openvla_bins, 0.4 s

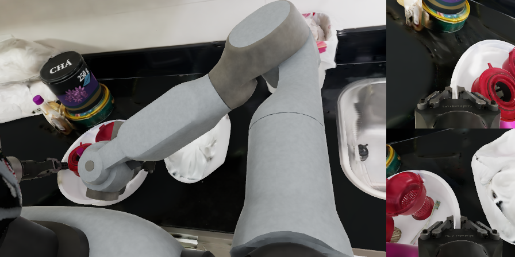R -124 90 849, 13 7 99, 98 15 -14, 12. L -366 112 912, 41 4 91, 87 -31 -37, 10. Camera 700, -26 -63 -73

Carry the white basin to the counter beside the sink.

126 125 125 128 128 128 0 127 126 125 128 128 128 0
